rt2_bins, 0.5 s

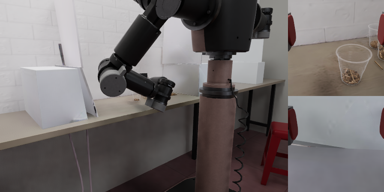R 420 -416 311, 31 1 -95, -95 0 -31, 106. L 462 127 129, 95 -31 -9, -31 -95 -2, 106. Camera -456 808 258, 76 -62 -19, -64 -77 0

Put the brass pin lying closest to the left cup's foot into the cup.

0 128 128 128 128 128 128 0 123 134 130 128 128 128 0
